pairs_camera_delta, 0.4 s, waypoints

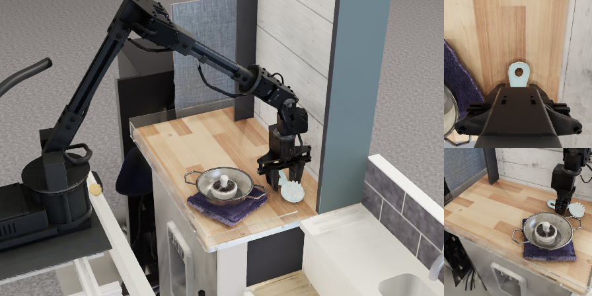R 111 55 1209, 3 84 55, 92 -24 31, 35. Camera 716, 0 -84 -54

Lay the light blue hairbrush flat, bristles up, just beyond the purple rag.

position x=-4 y=-40 z=-27 rotation rx=-0.1 ry=-0.1 rz=+0.2 grip=+1
